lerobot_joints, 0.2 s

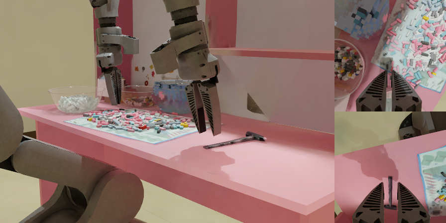R joints 52 -77 -163 -122 -39 27 56, 403 -374 48, 18 -14 -97, 19 98 -10, 44. L joints -20 30 122 -94 -97 61 -3, 495 120 39, 6 -5 -100, -86 -50 -2, 14. Camera -276 -986 258, 66 73 -19, 74 -67 0
{"right_j1.pos": 51.9, "right_j2.pos": -77.4, "right_j3.pos": -163.1, "right_j4.pos": -121.9, "right_j5.pos": -39.4, "right_j6.pos": 27.2, "right_j7.pos": 55.7, "right_grip.pos": 37, "left_j1.pos": -19.8, "left_j2.pos": 30.2, "left_j3.pos": 122.4, "left_j4.pos": -93.8, "left_j5.pos": -97.0, "left_j6.pos": 60.5, "left_j7.pos": -2.8, "left_grip.pos": 12}

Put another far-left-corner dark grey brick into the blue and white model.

{"right_j1.pos": 51.9, "right_j2.pos": -77.4, "right_j3.pos": -163.1, "right_j4.pos": -121.9, "right_j5.pos": -39.4, "right_j6.pos": 27.2, "right_j7.pos": 55.7, "right_grip.pos": 38, "left_j1.pos": -19.6, "left_j2.pos": 29.6, "left_j3.pos": 122.0, "left_j4.pos": -92.8, "left_j5.pos": -95.8, "left_j6.pos": 59.1, "left_j7.pos": -3.0, "left_grip.pos": 12}
